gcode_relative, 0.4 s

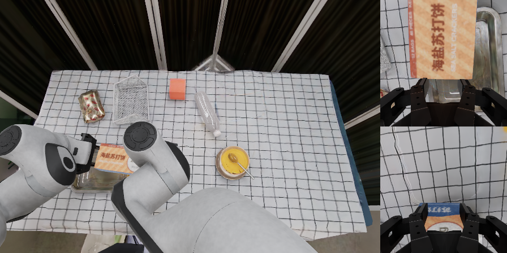R 386 106 127, 2 8 -100, -99 13 -1, 50. L 411 323 111, 13 -13 -98, -98 11 -14, 46. Camera 246 -22 855, 37 0 -93, 3 -100 1

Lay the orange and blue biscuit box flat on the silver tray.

T1 G91 G1 X-8.8 Y49.5 Z-6.6 A-0.1 B0.1 C4.9 S49.8
T2 G91 G1 X-24.6 Y50.5 Z-6.7 A-0.2 B0.3 C4.9 S45.8
